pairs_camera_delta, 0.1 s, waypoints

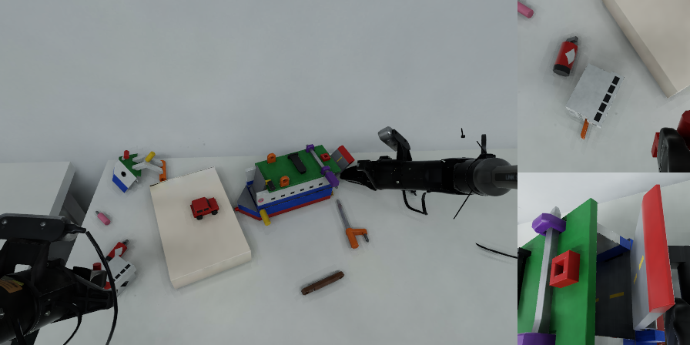R 202 5 725, -69 0 73, 70 29 66, 11. L -224 144 436, 10 10 99, 99 7 -11, 9. Camera 585, -3 -68 -73

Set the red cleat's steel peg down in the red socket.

R: position x=+0 y=-1 z=-1 rotation rx=+0.3 ry=-0.8 rz=+0.3 grip=-11 | L: position x=+0 y=+0 z=+0 rotation rx=+0.2 ry=-0.1 rz=+0.5 grip=-9
